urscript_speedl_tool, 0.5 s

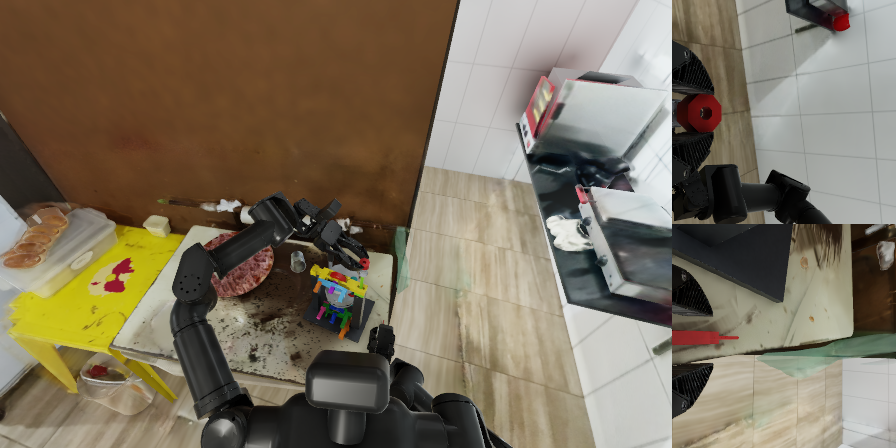R 198 1184 534, 20 56 80, 97 -1 -24, 39. L 90 785 574, 78 50 -36, -42 0 -91, 31. Camera 1207, 1 73 68, 100 -2 0

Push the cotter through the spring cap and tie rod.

speedl(in_tool([0.001, -0.001, 0.001, 0.00, 0.00, 0.01]), a=5) # right
rq_move(255) # right
speedl(in_tool([0.000, 0.000, 0.000, 0.00, 0.00, 0.00]), a=5) # left
rq_move(255) # left
